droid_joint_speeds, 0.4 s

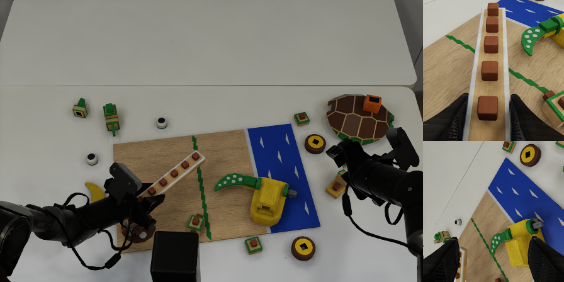R joints -8 66 -48 41 42 13, 311 -250 250, 68 36 -64, -39 -57 -73, 54. L joints -19 93 -22 34 -39 -14, 309 124 97, 64 -59 -50, -68 -74 0, 31. Camera -239 -34 1082, 58 3 -82, 6 -100 0

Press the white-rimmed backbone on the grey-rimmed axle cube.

[0.00, 0.00, -0.01, 0.00, 0.00, 0.01, 0.44, 0.36, 0.18, 0.07, 0.45, -0.28, 0.05, 1.00]
